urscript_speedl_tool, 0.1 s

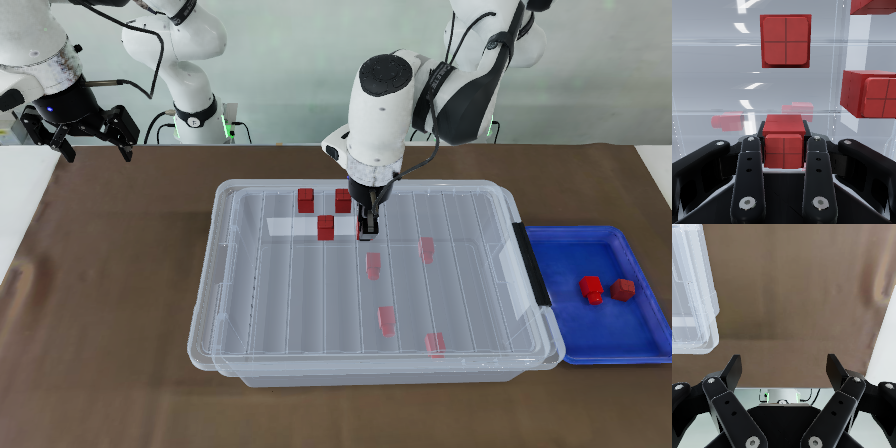R -370 532 519, -1 100 8, -100 -1 -4, 88. L 72 686 495, 0 100 0, -2 0 100, 32. Camera 886, 2 80 59, 100 -3 0

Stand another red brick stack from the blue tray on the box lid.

speedl(in_tool([0.000, 0.000, 0.000, 0.00, 0.00, 0.00]), a=5) # right
rq_move(0) # right
speedl(in_tool([0.000, -0.006, 0.002, 0.03, -0.02, -0.03]), a=5) # left
rq_move(238) # left
